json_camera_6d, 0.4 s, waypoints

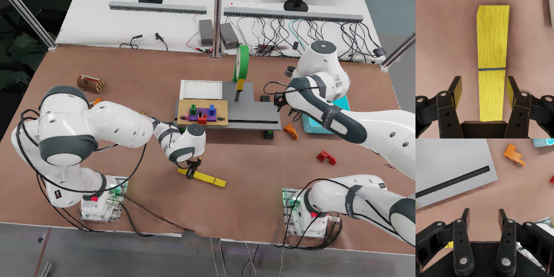R 338 -119 914, 1 42 91, 93 33 -16, 45. L -76 181 1093, -8 61 79, 32 -73 60, 58. Camera 1113, 1 -41 -91
{"right": {"position": [0.338, -0.119, 0.914], "rotation": [0.364, -0.846, 0.389, 0.931, 0.325, -0.164], "gripper": 0.045}, "left": {"position": [-0.076, 0.181, 1.093], "rotation": [-0.945, -0.297, 0.137, 0.317, -0.731, 0.604], "gripper": 0.058}}

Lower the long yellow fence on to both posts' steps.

{"right": {"position": [0.335, -0.124, 0.913], "rotation": [0.339, -0.860, 0.382, 0.941, 0.312, -0.134], "gripper": 0.044}, "left": {"position": [-0.071, 0.174, 1.099], "rotation": [-0.949, -0.292, 0.123, 0.306, -0.742, 0.597], "gripper": 0.058}}
